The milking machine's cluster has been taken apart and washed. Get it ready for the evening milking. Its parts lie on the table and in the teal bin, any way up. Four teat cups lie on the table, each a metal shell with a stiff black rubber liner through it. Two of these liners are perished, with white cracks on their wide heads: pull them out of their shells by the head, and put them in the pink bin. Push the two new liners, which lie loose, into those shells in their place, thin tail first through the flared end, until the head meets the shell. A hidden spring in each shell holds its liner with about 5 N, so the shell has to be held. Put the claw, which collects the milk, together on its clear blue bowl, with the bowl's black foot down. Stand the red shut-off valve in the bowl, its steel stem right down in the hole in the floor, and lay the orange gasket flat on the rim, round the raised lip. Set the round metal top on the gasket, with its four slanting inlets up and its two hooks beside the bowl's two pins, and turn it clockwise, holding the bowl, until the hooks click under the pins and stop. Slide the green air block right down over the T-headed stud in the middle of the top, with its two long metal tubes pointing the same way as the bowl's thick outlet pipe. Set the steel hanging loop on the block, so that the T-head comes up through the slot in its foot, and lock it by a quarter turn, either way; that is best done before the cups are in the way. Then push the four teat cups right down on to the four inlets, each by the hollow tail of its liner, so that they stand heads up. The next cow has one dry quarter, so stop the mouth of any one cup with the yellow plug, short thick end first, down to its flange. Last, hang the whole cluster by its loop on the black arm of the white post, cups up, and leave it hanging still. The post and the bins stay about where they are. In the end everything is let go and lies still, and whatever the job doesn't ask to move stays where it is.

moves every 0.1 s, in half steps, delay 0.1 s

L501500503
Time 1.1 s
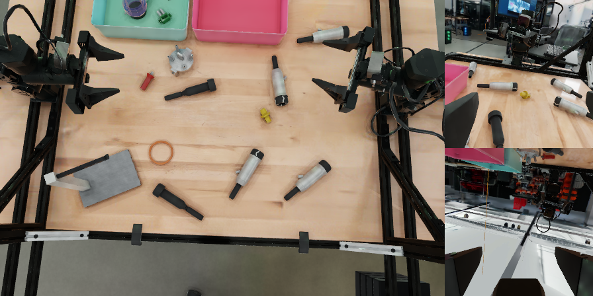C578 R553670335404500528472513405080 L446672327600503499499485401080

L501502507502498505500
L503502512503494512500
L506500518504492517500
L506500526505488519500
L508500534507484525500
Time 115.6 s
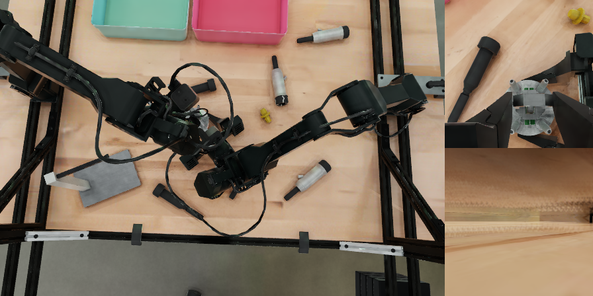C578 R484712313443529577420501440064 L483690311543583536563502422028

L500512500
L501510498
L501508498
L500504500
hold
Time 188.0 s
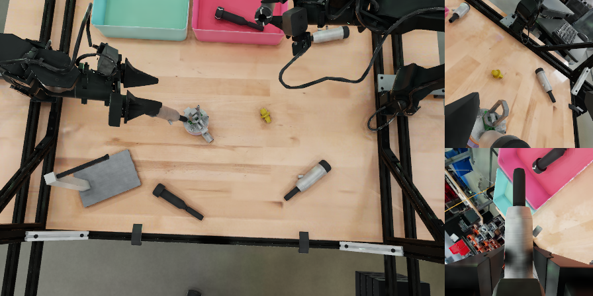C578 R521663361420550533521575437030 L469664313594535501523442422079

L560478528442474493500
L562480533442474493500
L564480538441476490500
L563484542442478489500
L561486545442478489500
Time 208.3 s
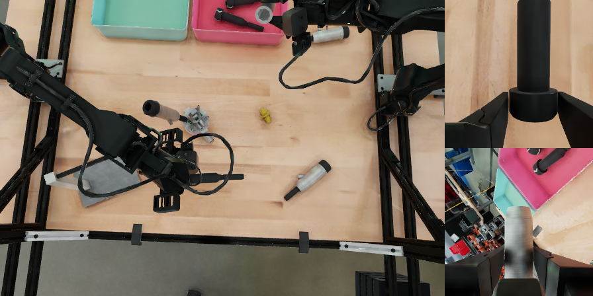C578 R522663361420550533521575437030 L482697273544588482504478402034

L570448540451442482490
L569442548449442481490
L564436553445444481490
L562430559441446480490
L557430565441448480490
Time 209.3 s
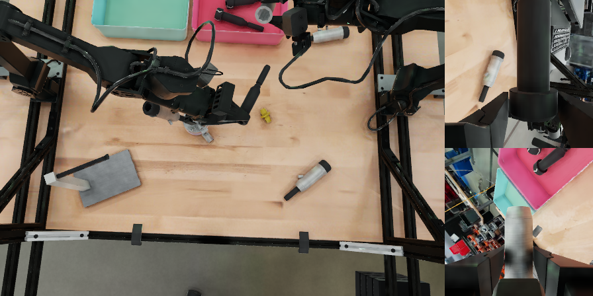C578 R522663361420550533521575437030 L511666300588543481542410492034

L514428569447472476490
L508430564451476477490
L503438560455480477490
L499444554462484477490
L497452549467488482490
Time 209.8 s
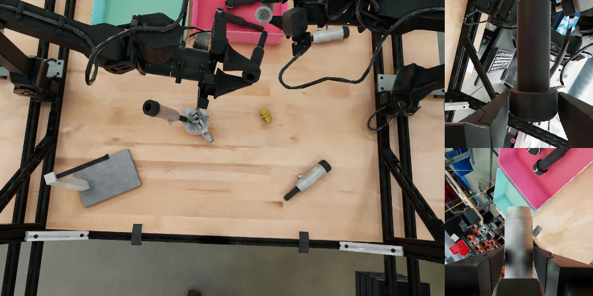C578 R522663361420550533521575437030 L515649316598517491520410539034

L496456542472490484490
L495468533478494486490
L494478524485496489490
L496486514492498494490
L498492504
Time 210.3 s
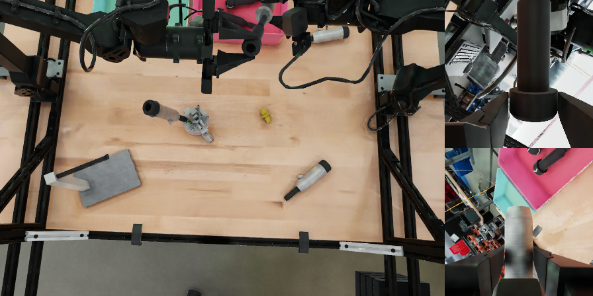C578 R522663361420550533521575437030 L515641324600504496506418557034

hold
L498496499
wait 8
L518526534
L541576604
L539592623
L518556571
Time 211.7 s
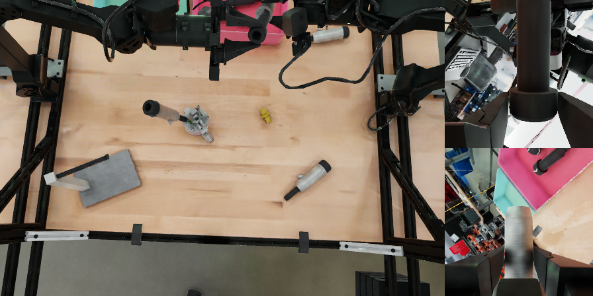C578 R522663362420550534520575437030 L520652340600503495506419558034

L503512514
R499498497
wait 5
L501504498
hold
L504508510
L507514518502500501490
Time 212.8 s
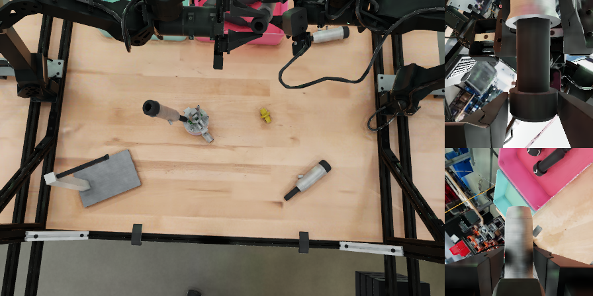C578 R522663362420550533521575437030 L520653342600503495505419558034

L510516524
L508516523
L505508513
L505508513
L505510513
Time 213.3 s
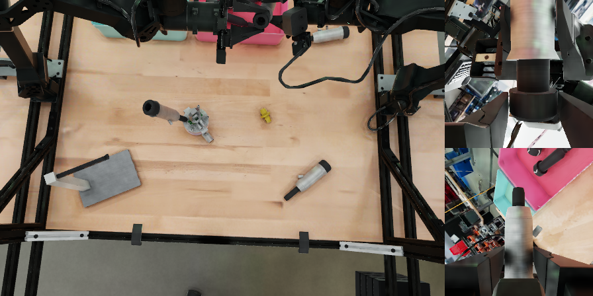C578 R522663362420550533521575437030 L522656347600503496505419558034

L505512513
L505510513
L506510511
L504508510
L505506509
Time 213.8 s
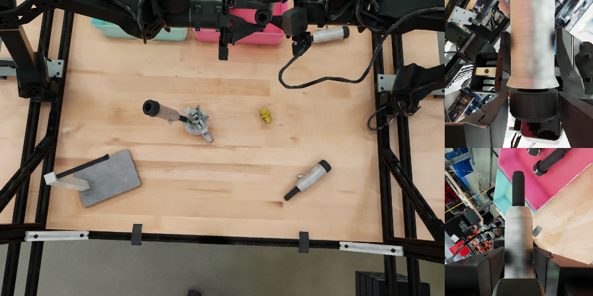C578 R522663362420550533521575437030 L523659351600504496505419558034

L505506509
L505504509
L504504510
L502506510
R497498497 L502506510
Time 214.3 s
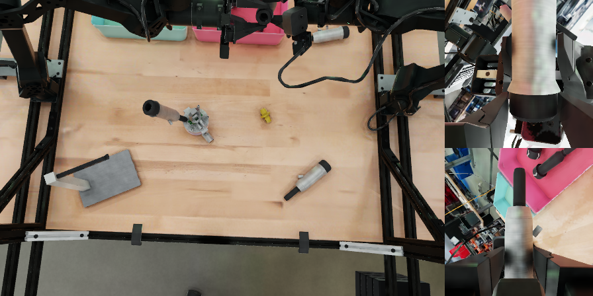C578 R522664362421551535521575437030 L523660351600503494506419558034

R497496497 L504506510
R497496497 L505508513
R497498497 L504506510
R496496494 L502506510
R496496494 L502506510
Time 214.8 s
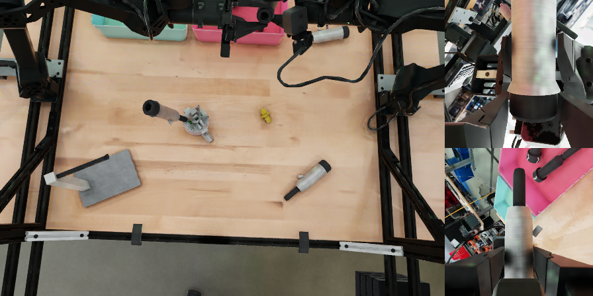C578 R523664363422552536520575437030 L524660352600502493506419558034

R496496494 L499500502
R494494493 L497494497
R494496493
R496494494
R497496497 L500502506
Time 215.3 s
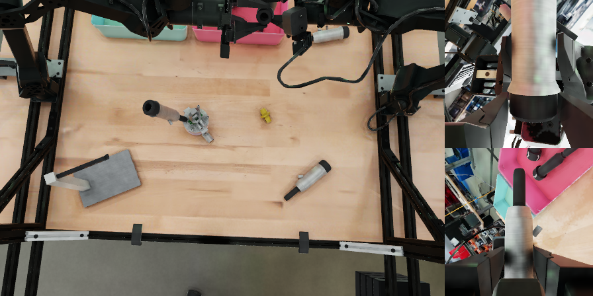C578 R522664363422551535521575437030 L524660351600503494506419558034

R497496497 L500504504
R497496497 L500502504
R497496497 L500504504
R497498497 L500502504
R497498497 L500502504
R497496497 L500502504
R497496497 L500504504
R497496497 L500504504500498500526
R497496497 L500502504500498500526
R496494494 L502502505500498500522
R503502503 L502498501500500500505
R502502501
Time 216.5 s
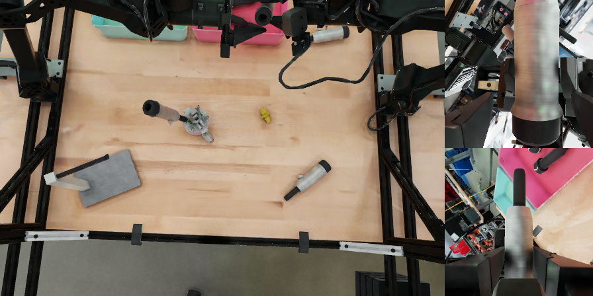C578 R521663361420550533521575437030 L524661353600504496505419558058

R501500503
hold
L487500499
L477498499
L472500499
L477498499
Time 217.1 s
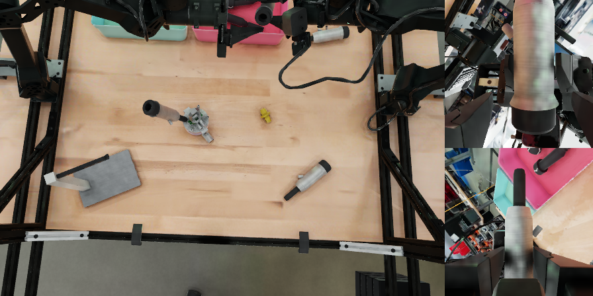C578 R521663361420550533521575437030 L521661353600504496505419558058

L479500498
L481500499
L481502499
L483498499
L485498500
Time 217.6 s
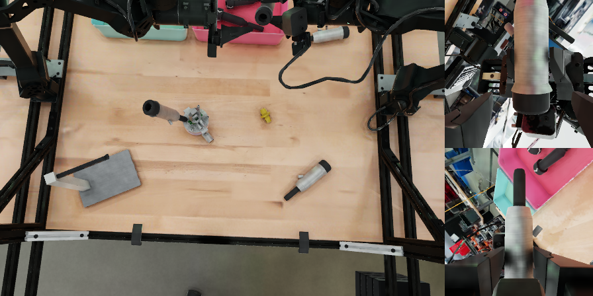C578 R521663361420550533521575437030 L516661353600503496505419558058

L487498501
L489502500
L489500500
L489498500
L494500500
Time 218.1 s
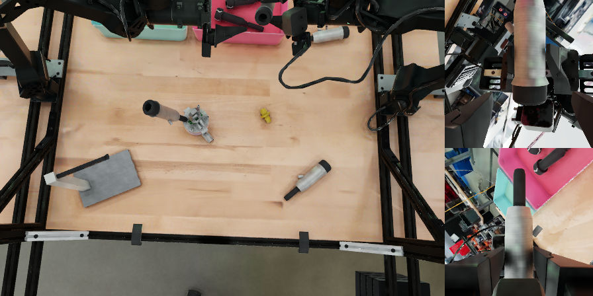C578 R521663361420550533521575437030 L513660353600503496505419558058

L498486499500502500521
L498472499500502500521
L497476501500500500513
L500492500
hold
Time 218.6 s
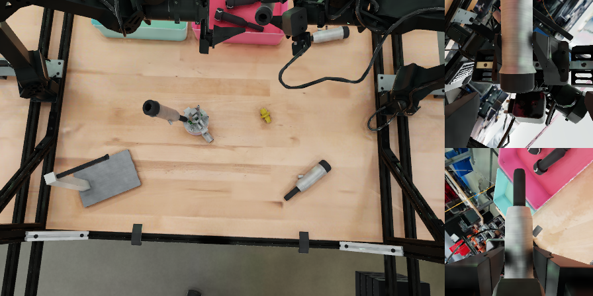C578 R521663361420550533521575437030 L512657353600503495505419558078

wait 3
L500500500
L498500499504500500500
L497506497508502501500
L495510496514504504500
L493510495516504504500
L492512494520506504500
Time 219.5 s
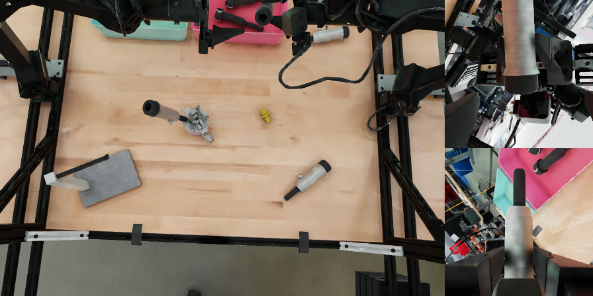C578 R521663361420550533521575437030 L512658352600505494507416553079

L491516492524506506500
L489518489526508505500
L489520489530510506500
L486522487533512505500
L483522489535512504500
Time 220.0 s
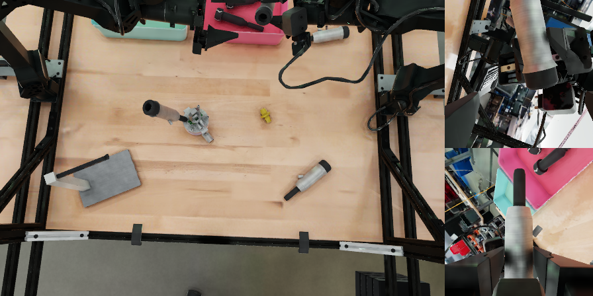C578 R521663361420550533521575437030 L509662350599511488514407533079

L484522487535512504500
L483524484537514505500
L478526484540516504500
L477526484540518502500
L475526481541520500500
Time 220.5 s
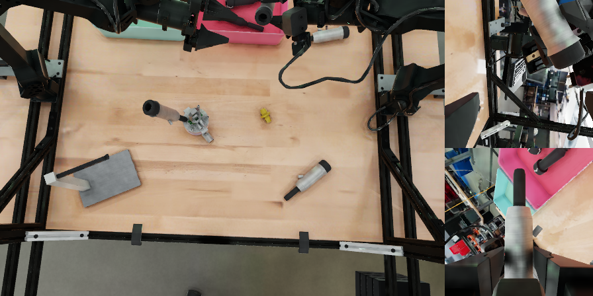C578 R521663361420550533521575437030 L504667347596519479520402500079

L475526481541522500500
L473526482542522498500
L471526481543524496500
L471526481543524496500
L470524479542526494500
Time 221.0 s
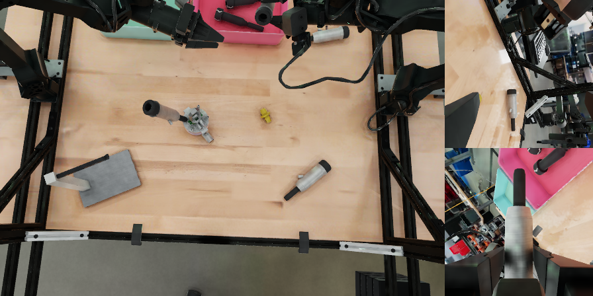C578 R521663361420550533521575437030 L498673343591527468514408462079

L469522480541526491500
L467522480539526490500
L465520479540526488500
L465520479538528488500
L467520480536528487500
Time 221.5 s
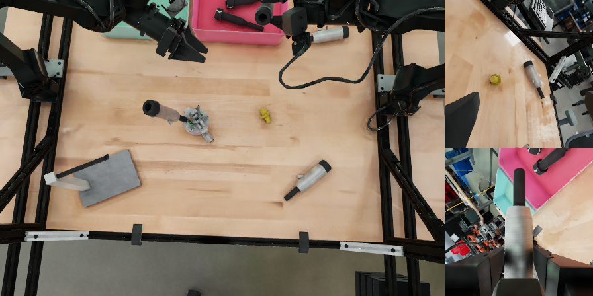C578 R521663361420550533521575437030 L490678339585532457494426433079

L465516479535528484500
L465516479533528484500
L467512480531526483500
L467512482529526482500
L468512482527524481500
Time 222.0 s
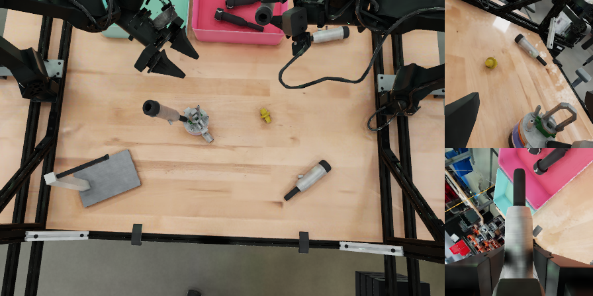C578 R521663361420550533521575437030 L481682333577534446465452420079

L470510483524524480500
L471508481524524480500
L470506483522522479500
L472506484519520480500
L474506485517518481500
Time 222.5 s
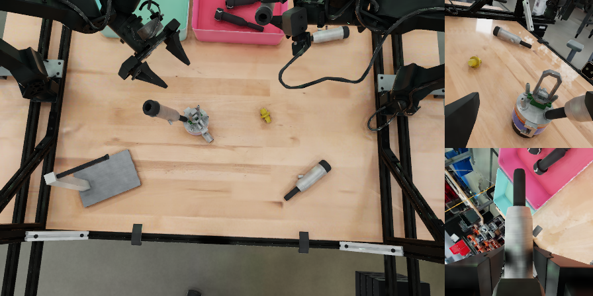C578 R521663361420550533521575437030 L475683330571532438444474422079

L478504486516518483500
L478504486516516483500
L481502490513514484500
L482502490511512485500
L484500491510510487500
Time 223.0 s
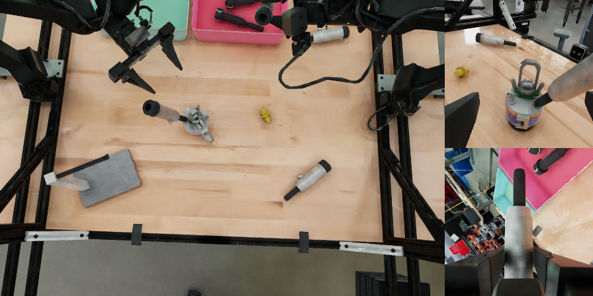C578 R521663361420550533521575437030 L470683327567530432431492428079

L488500493507508488500
L490500493506506492500
L492502494505504493500
L494500498502504494500
hold
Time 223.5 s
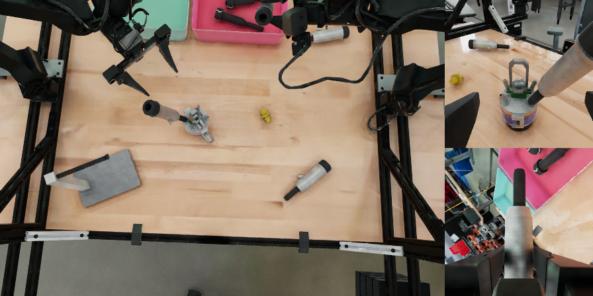C578 R521663361420550533521575437030 L467683325565528430427501432079

hold
hold
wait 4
R488498486496496500490
R456494449484488502490
R422488397468476504490
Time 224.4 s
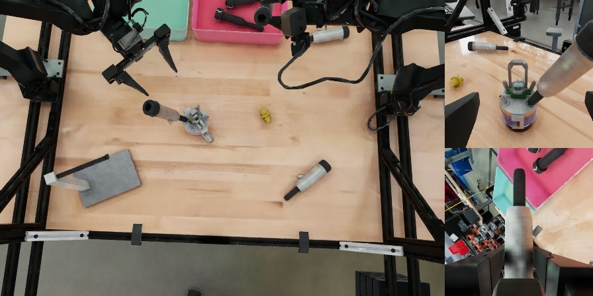C578 R519663360420551531522573436030 L467683325565528429426502433079

R399486349455468503490
R397488311449464498490
R412494291447464491490
R435498294453468487490
R461502330463476484490
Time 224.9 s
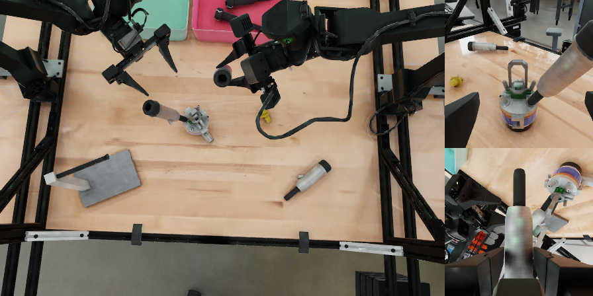C578 R495662313420557483545540420030 L467683325565528429426502433079

R481502390476484490490
R493500454491494496490
R498502490
hold
hold
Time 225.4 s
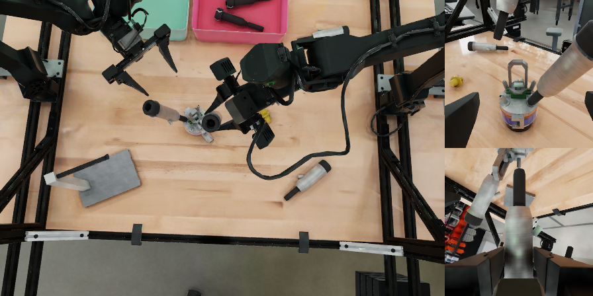C578 R493663299424559473552530420030 L467683325565528429426502433079

hold
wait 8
R477512493
R428546476
R393576459
R410572466
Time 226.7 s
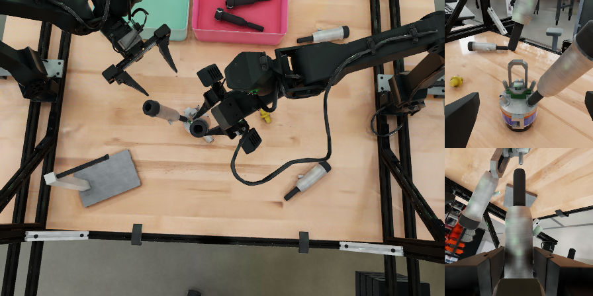C578 R484669296424559473552530420030 L467683325565528429426502433079

R457536484
R491506496
hold
hold
hold
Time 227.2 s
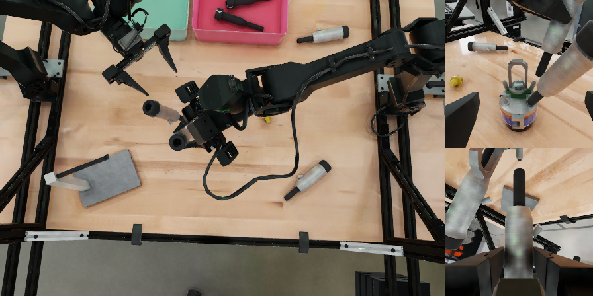C578 R476676293424559473552530420030 L467683325565528429426502433079

hold
R499502502
R501504503
R503506503
R504508502
R503506503501500498490
R502506501
R501508503
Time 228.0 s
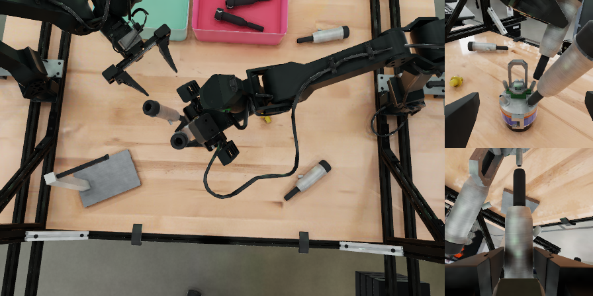C578 R476677294424560473552530420030 L467683325565528429426502433079

R502506501
R500508500
R499504502
R499506502
R502506501
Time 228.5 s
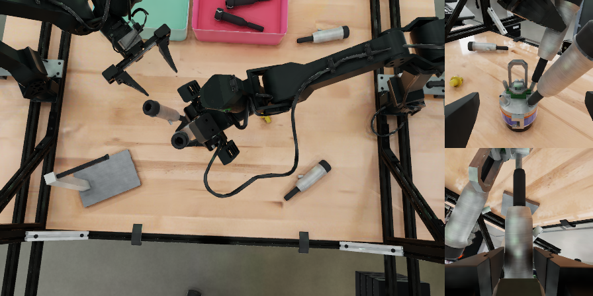C578 R476679294424560474551530420030 L467683325565528429426502433079

R502506501
R500508500
R499508502
R501508503
R501510503
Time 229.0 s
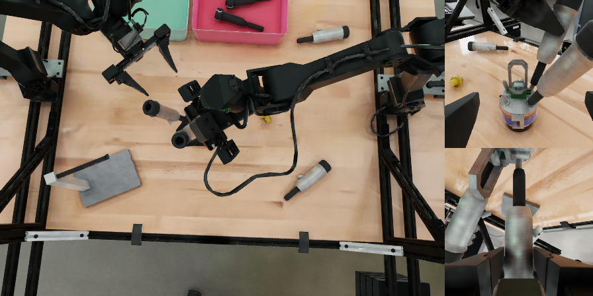C578 R476680295424560474551529419030 L467683325565528429426502433079

R500510504
R499508502
R499508502
R501508503
R503510503
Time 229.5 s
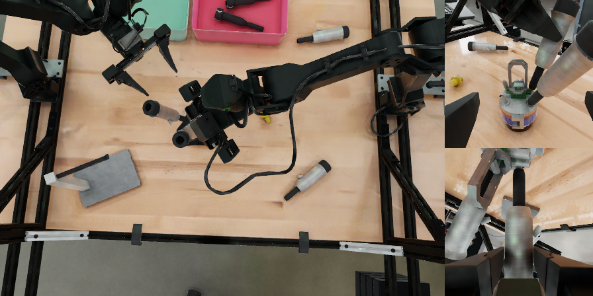C578 R477682295424560474551529419030 L467683325565528429426502433079

R500506500
R500504500
R501504503
hold
hold
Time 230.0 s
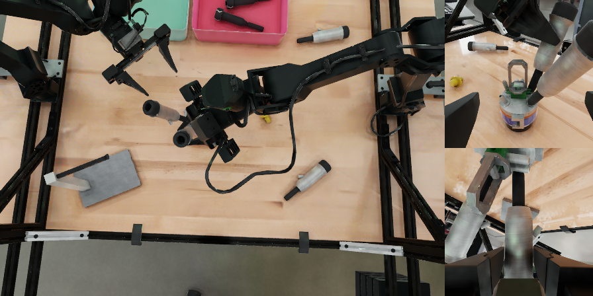C578 R477683296424560473551529419030 L467683325565528429426502433079

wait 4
R500500500501500498524
R500500500501500498524
R499502502500500500520
hold
hold
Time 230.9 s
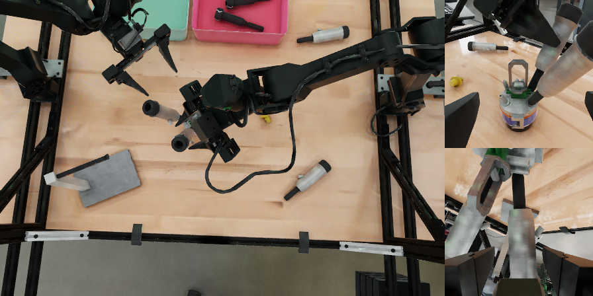C578 R477683296424560473552529420051 L467683325565528429426502433079

hold
hold
R533470510
R567446522
R551446517
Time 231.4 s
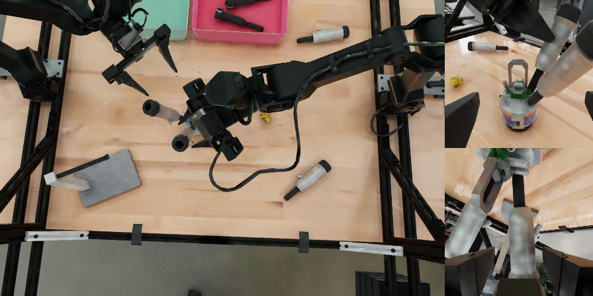C578 R481680297424560474552529420051 L467683325565528429426502433079

R520458504
R502436501
R502408501
R504390502
R504392500
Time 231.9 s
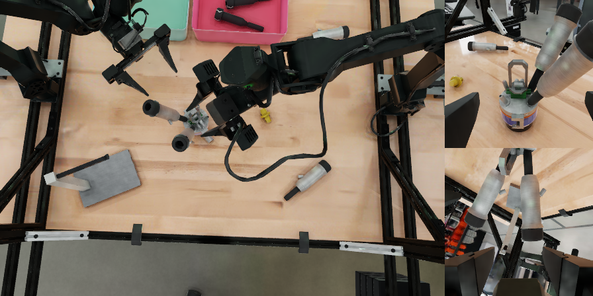C578 R485662299424560473551529419051 L467683325565528429426502433079

R503438499
R503480499
hold
hold
hold
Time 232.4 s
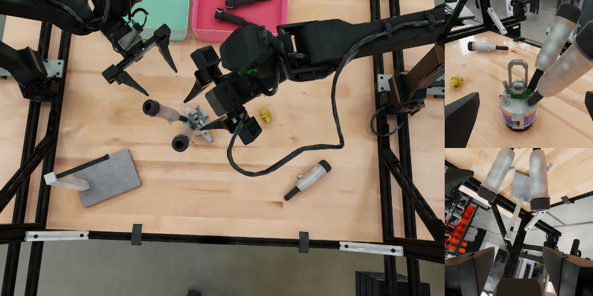C578 R485651299424560473551529419051 L467683325565528429426502433079

hold
R500504506499502497500
R500510520495508496500
R502516542491514492500
R505530561485522485500
R509536582477530482500
R516544596473538478500
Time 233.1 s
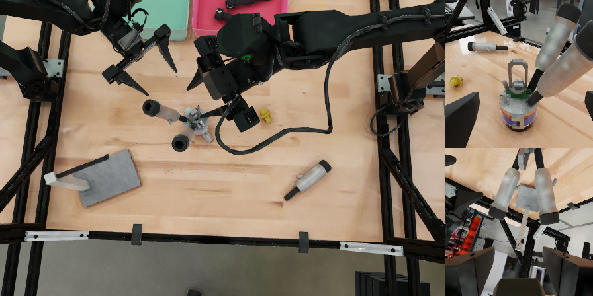C578 R486657310427565479541517410051 L467683325565528429426502433079

R525554610468546473500
R536556621463552474500
R548562629460558472500
R560564632455562472500
R573564631451568473500
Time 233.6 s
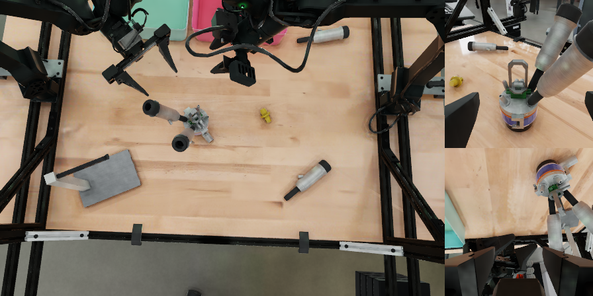C578 R496670338435575488501485401051 L467683325565528429426502433079

R586564625448574474500
R598566617446580473500
R609564607446582475500
R616562595442584478500
R622558582441588481500
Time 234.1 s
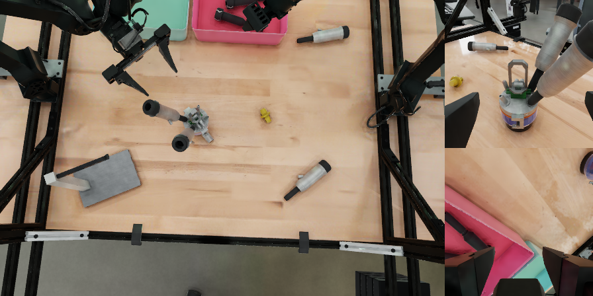C578 R522687367448585493435455439051 L467683325565528429426502433079

R624554567442588482500
R622548551442588484500
R619544537443588487500
R614538524444586489500
R606534510445582492500
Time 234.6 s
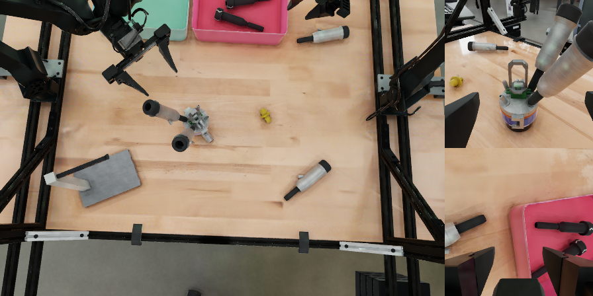C578 R553699379453588488414458527051 L467683325565528429426502433079

R595530501448578495500
R584524496451574497500
R574520490456568497500
R564516488460562498500
R551514487463554500500
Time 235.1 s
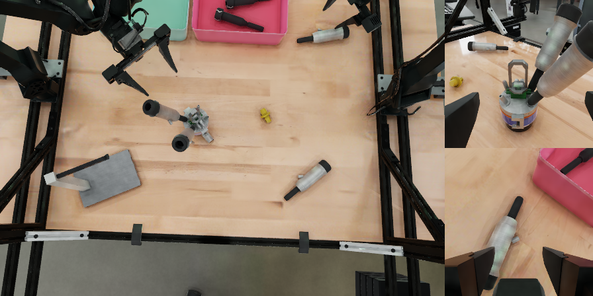C578 R574705376448584484451487586051 L467683325565528429426502433079

R540510487468546499500
R533508490476536501500
R523504492482526501500
R513502495491514501500
R503500497496506500500
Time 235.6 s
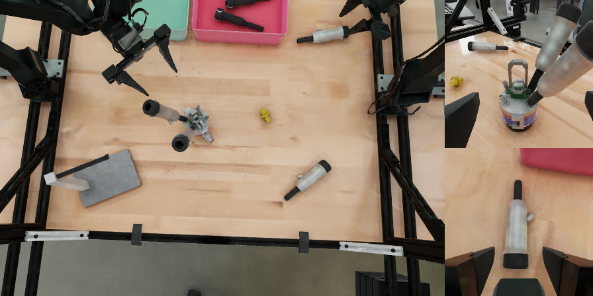C578 R582706373443580484482507598052 L467683325565528429426502433079

hold
hold
hold
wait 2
R494508500
R486520496
